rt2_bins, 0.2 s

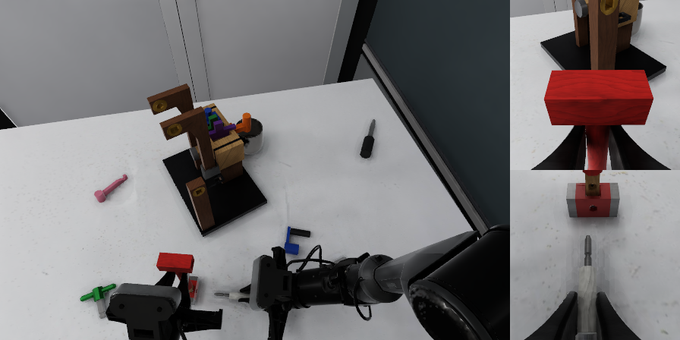R 229 -62 27, 19 74 -65, 97 -26 0, 11. L 254 44 133, 90 -21 -39, -23 -97 -2, 16. Camera 81 -54 646, 57 -9 -81, -16 -99 0

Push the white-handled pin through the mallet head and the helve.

0 129 132 127 128 128 128 255 128 129 127 126 126 126 255
